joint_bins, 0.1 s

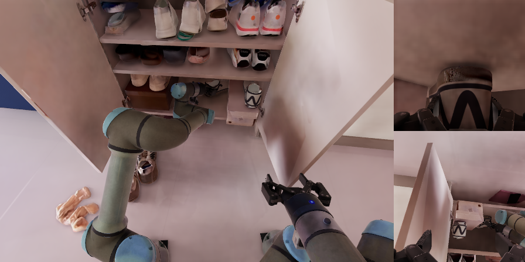R joints 129 -164 136 -112 -130 25, 149 -198 246, 85 -12 -51, 10 99 -6, 88. L joints 65 -44 77 -184 -107 9, 844 -65 43, 63 -61 -47, 69 72 0, 70. Camera -66 53 746, 63 -1 -78, -6 -100 -3

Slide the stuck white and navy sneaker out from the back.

128 128 128 128 128 128 255 129 123 138 122 132 124 102
